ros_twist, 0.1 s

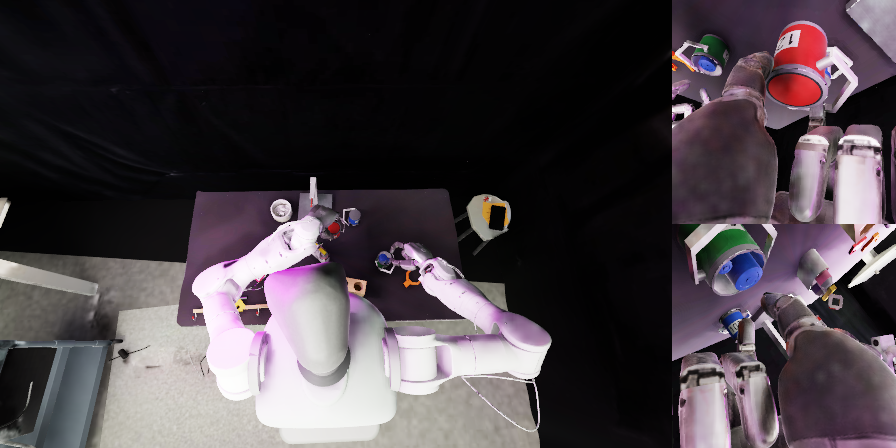R 356 -264 107, 9 63 -77, -98 17 2, 20, tips -40 -81 193, -37 -112 196, -24 -81 96, -2 -80 90, 17 -88 80. L 447 -27 180, 0 -17 -99, 98 -19 3, 52, tips -47 68 189, -48 138 195, -24 86 93, -4 87 86, 15 92 76. Camera 41 -14 1267, 36 -2 -93, -3 -100 2

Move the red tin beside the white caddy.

right_twist: {linear: {x: 0.000, y: 0.000, z: 0.000}, angular: {x: 0.00, y: 0.00, z: 0.00}}
right_gripper: {position: 0.022}
right_thumb: {thumb_x: 0.000, thumb_y: 0.000, thumb_z: 0.000}
right_index: {index_x: 0.000, index_y: 0.000, index_z: 0.000}
right_middle: {middle_x: 0.000, middle_y: 0.000, middle_z: 0.000}
right_ring: {ring_x: 0.000, ring_y: 0.000, ring_z: 0.000}
right_little: {little_x: 0.000, little_y: 0.000, little_z: 0.000}
left_twist: {linear: {x: -0.020, y: -0.050, z: -0.224}, angular: {x: 0.00, y: 0.12, z: 0.31}}
left_gripper: {position: 0.007}
left_thumb: {thumb_x: 0.000, thumb_y: 0.000, thumb_z: 0.000}
left_index: {index_x: 0.000, index_y: 0.000, index_z: 0.000}
left_middle: {middle_x: 0.000, middle_y: 0.000, middle_z: 0.000}
left_ring: {ring_x: 0.000, ring_y: 0.000, ring_z: 0.000}
left_little: {little_x: 0.000, little_y: 0.000, little_z: 0.000}
